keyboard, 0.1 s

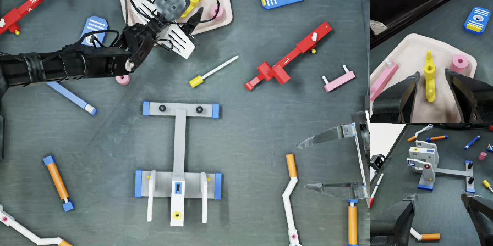R 217 685 -49, -91 38 -16, -17 1 99, 59. L 27 838 274, 60 49 63, 73 -2 -68, 35. Camera 871, 2 100 3, 100 -2 0

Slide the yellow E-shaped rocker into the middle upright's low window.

L> d2 f2 w2 x1
